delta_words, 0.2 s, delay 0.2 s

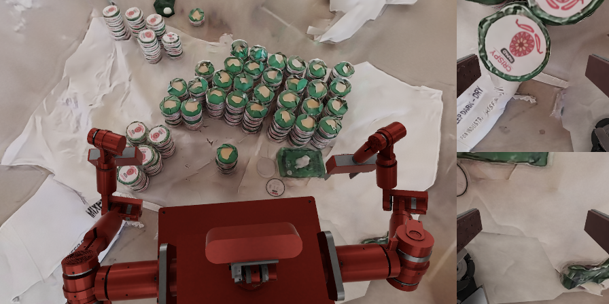R 421 1064 335, -3 100 -3, 100 3 7, 94. L -399 1054 364, 0 100 1, 100 0 6, 94. Camera 1274, -1 92 38, 100 1 0

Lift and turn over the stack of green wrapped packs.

R left 21 down 16 away 17 tipaway 5 ccw 3 tipleft 2 close 1 L right 26 up 3 away 25 tipaway 5 cw 3 tipright 5
